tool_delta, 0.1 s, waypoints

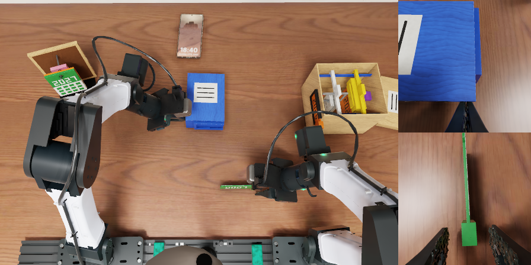R 153 857 157, -57 82 -1, -1 1 100, 38. L -50 829 337, 71 71 -2, -2 0 -100, 0. Camera 883, 0 94 34, 100 0 0

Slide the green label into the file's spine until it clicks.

R499501500500498500501 L499500501500500500500
